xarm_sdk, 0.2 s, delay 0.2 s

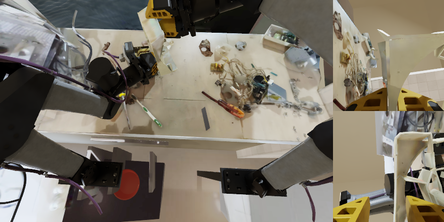R 343 62 316, -6 94 -34, 17 -32 -93, 33. L 360 61 173, 62 -78 6, -11 -1 99, 5. Camera 28 18 540, 37 2 -93, 5 -100 0
right.set_servo_cartesian([342.8, 62.4, 315.9, -109.8, -8.0, 6.6])
right.set_gripper_position(300)
left.set_servo_cartesian([360.3, 60.7, 172.6, 86.4, -5.2, 39.1])
left.set_gripper_position(46)

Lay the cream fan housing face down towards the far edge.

right.set_servo_cartesian([347.7, 56.7, 313.0, -110.8, -7.9, 4.7])
right.set_gripper_position(306)
left.set_servo_cartesian([360.4, 62.2, 173.9, 86.0, -4.9, 39.1])
left.set_gripper_position(0)
